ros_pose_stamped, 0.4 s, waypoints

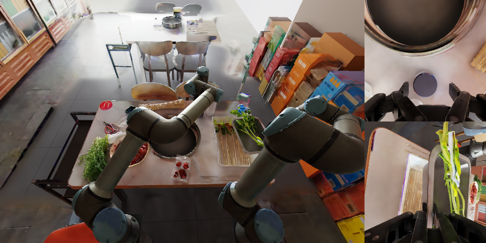R 464 -442 244, -10 67 -74, -11 73 68, 11. L 776 -92 137, -1 0 -100, 79 61 -1, 79. Camera -119 43 1036, 65 -1 -76, 0 -100 2
right_pose: {position: {x: 0.4640, y: -0.4420, z: 0.2445}, orientation: {x: 0.070, y: -0.929, z: -0.361, w: 0.029}}
right_gripper: {position: 0.0113}
left_pose: {position: {x: 0.7762, y: -0.0919, z: 0.1367}, orientation: {x: -0.441, y: -0.898, z: 0.004, w: 0.005}}
left_gripper: {position: 0.0789}

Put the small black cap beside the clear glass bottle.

right_pose: {position: {x: 0.4640, y: -0.4421, z: 0.2444}, orientation: {x: 0.070, y: -0.930, z: -0.361, w: 0.029}}
right_gripper: {position: 0.0000}
left_pose: {position: {x: 0.7580, y: -0.0119, z: 0.2093}, orientation: {x: -0.440, y: -0.898, z: 0.002, w: 0.001}}
left_gripper: {position: 0.0871}
